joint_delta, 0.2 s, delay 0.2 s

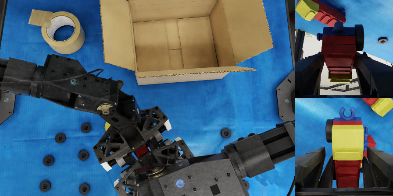R joints 22 28 -21 -7 83 -102, -163 -6 142, 10 5 -99, -58 82 -2, 49. L joints -7 13 8 -30 52 -117, -146 8 144, -43 -29 -85, 56 -83 -1, 31. Camera -135 11 681, 21 -2 -98, 1 -100 2

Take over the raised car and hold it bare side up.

R505510501498498503501 L500500500500500500489
